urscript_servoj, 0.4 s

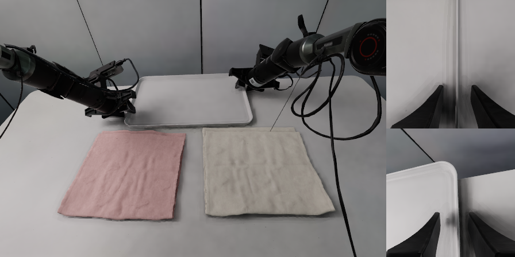R joints 8 143 -103 33 20 -12, 594 -180 20, 58 28 -76, -1 -93 -35, 36. L joints -5 127 -72 -63 18 46, 485 198 20, 48 -33 -81, 0 -93 38, 36. Camera -1 -26 432, 70 3 -72, 0 -100 -5
servoj([0.1448, 2.4926, -1.8013, 0.5713, 0.3466, -0.2164]) # right
rq_move(162) # right
servoj([-0.0861, 2.2089, -1.2613, -1.1047, 0.3226, 0.8029]) # left
rq_move(163) # left

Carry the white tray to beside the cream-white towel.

servoj([0.1449, 2.5141, -1.7958, 0.6180, 0.3073, -0.2554]) # right
rq_move(225) # right
servoj([-0.0886, 2.2436, -1.2689, -1.1642, 0.3069, 0.8702]) # left
rq_move(224) # left
